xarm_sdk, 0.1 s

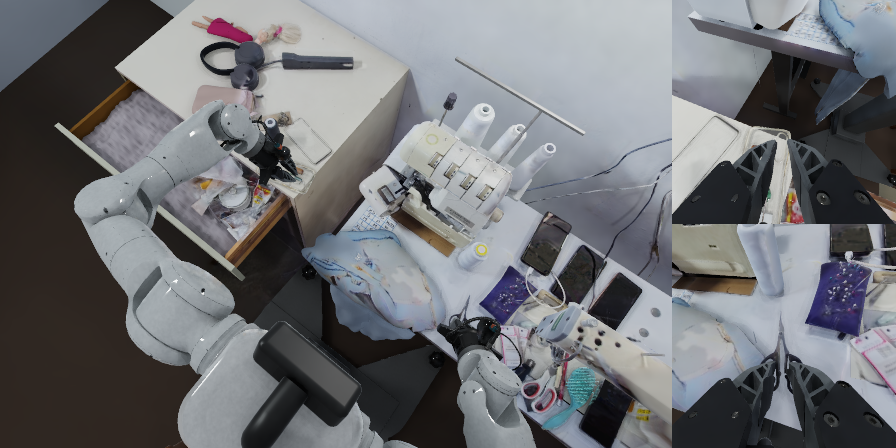R 329 -208 51, 49 23 -84, 20 -97 -15, 17. L 387 367 17, 21 -51 -83, -93 -38 -1, 12. Camera 94 -16 1044, 24 19 -95, 62 -78 0
right.set_servo_cartesian([329.5, -208.2, 51.2, -169.8, -31.3, 6.5])
right.set_gripper_position(182)
left.set_servo_cartesian([387.3, 367.2, 16.7, -179.5, -33.4, -68.2])
left.set_gripper_position(133)

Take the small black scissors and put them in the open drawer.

right.set_servo_cartesian([331.8, -186.9, 69.0, -164.6, -32.9, 4.7])
right.set_gripper_position(0)
left.set_servo_cartesian([381.0, 353.4, 34.6, -185.6, -40.1, -60.4])
left.set_gripper_position(116)
